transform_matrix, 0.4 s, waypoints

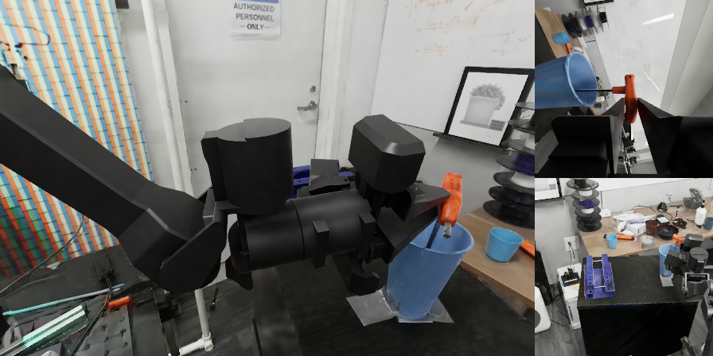R 481 -182 198, 95 -30 7, -12 -15 98, 15. Camera 227 -304 337, 43 80 -43, 88 -48 -1
matrix: 0.280 -0.119 0.952 0.481 0.944 -0.147 -0.296 -0.182 0.175 0.982 0.071 0.198; gripper: 0.015

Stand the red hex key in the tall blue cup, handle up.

matrix: 0.274 -0.158 0.949 0.474 0.938 -0.175 -0.300 -0.185 0.213 0.972 0.100 0.162; gripper: 0.000
